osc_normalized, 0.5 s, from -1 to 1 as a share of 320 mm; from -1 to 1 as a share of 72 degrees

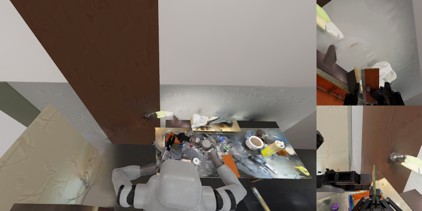R 464 -58 185, 38 91 -18, 92 -38 7, 3. L 453 -30 190, 92 -37 9, -26 -43 86, 49. Camera -63 66 1197, 65 3 -76, 4 -100 -1

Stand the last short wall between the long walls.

[0.029, -0.064, -0.051, -0.062, 0.151, -0.363, 1.00, -0.097, 0.086, -0.024, 0.101, -0.025, -0.066, -0.42]
